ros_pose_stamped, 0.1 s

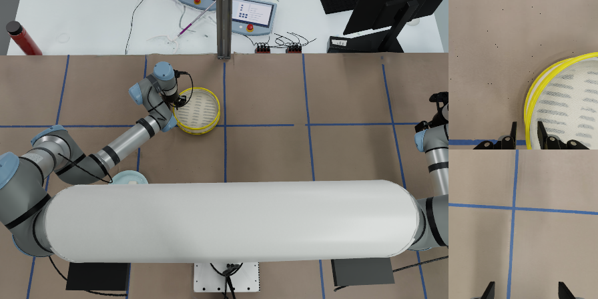R 453 -841 210, -1 -4 -100, 2 -100 4, 88. L 666 235 69, 0 0 -100, -1 -100 0, 32. Camera -154 17 1636, 36 -1 -93, -2 -100 0
right_pose: {position: {x: 0.4529, y: -0.8406, z: 0.2102}, orientation: {x: 1.000, y: 0.011, z: -0.004, w: 0.019}}
right_gripper: {position: 0.0876}
left_pose: {position: {x: 0.6655, y: 0.2351, z: 0.0691}, orientation: {x: 1.000, y: -0.003, z: 0.001, w: 0.001}}
left_gripper: {position: 0.0319}

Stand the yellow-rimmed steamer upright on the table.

left_pose: {position: {x: 0.6655, y: 0.2351, z: 0.0621}, orientation: {x: 1.000, y: -0.003, z: 0.000, w: 0.000}}
left_gripper: {position: 0.0324}
